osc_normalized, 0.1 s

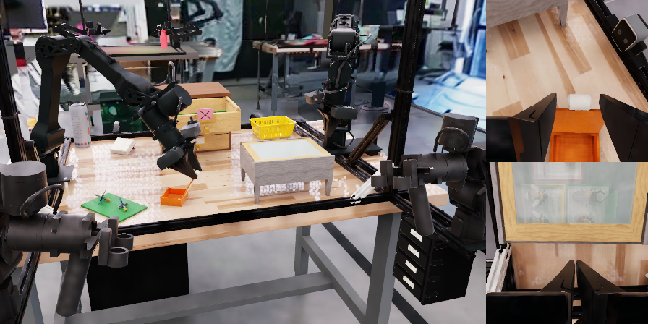R -226 -311 155, 1 13 -99, 100 -5 0, 0. L -245 66 87, -24 -53 -82, -91 41 0, 40. Camera -1255 228 503, 90 -26 -36, -27 -96 0

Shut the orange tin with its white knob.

[0.000, 0.000, 0.000, 0.000, 0.000, 0.000, 1.00, 0.000, 0.002, 0.000, 0.000, 0.000, 0.000, 0.66]
